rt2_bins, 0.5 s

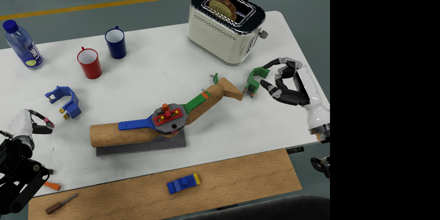R 413 -249 354, 33 87 37, 83 -45 33, 27, tips -59 125 175, -65 175 194, -64 126 142, -82 132 131, -102 138 120. L 534 332 75, 48 -54 -70, 77 64 3, 13, tips 20 128 183, 22 179 192, 28 136 142, 50 141 136, 71 145 129. Camera 98 30 867, 46 -8 -89, -17 -99 0

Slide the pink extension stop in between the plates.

0 123 176 100 104 141 149 160 128 128 128 128 129 128 128 128 128 128 128 128 128 128 128 110 86 161 108 127 88 255 128 128 128 128 128 128 128 128 128 128 128 128 128 128 128
